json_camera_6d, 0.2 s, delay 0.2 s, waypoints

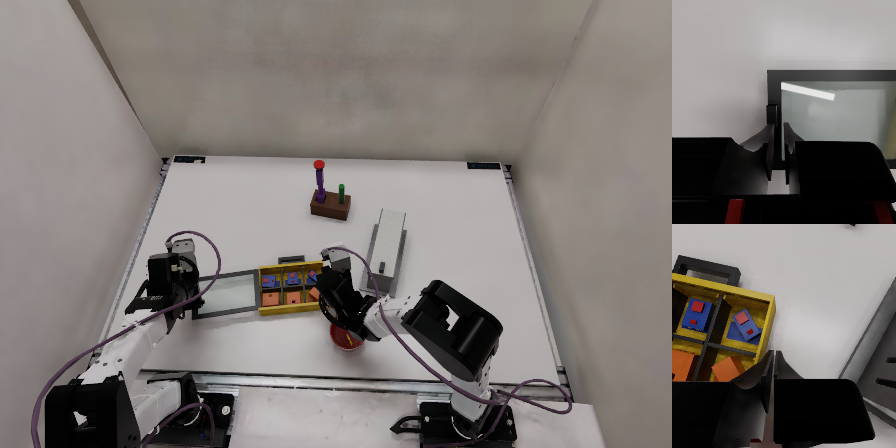R -14 149 1020, -27 -40 87, 95 -26 17, 0. L -360 177 976, -13 -9 99, 98 -13 12, 10. Camera 968, -1 -56 -83
{"right": {"position": [-0.014, 0.149, 1.020], "rotation": [-0.160, -0.876, -0.455, 0.950, -0.262, 0.169], "gripper": 0.000}, "left": {"position": [-0.360, 0.177, 0.976], "rotation": [-0.118, -0.987, -0.106, 0.984, -0.131, 0.119], "gripper": 0.010}}

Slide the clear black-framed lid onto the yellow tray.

{"right": {"position": [-0.014, 0.148, 1.019], "rotation": [-0.151, -0.876, -0.459, 0.953, -0.253, 0.169], "gripper": 0.000}, "left": {"position": [-0.358, 0.184, 0.976], "rotation": [-0.150, -0.982, -0.115, 0.979, -0.164, 0.120], "gripper": 0.000}}
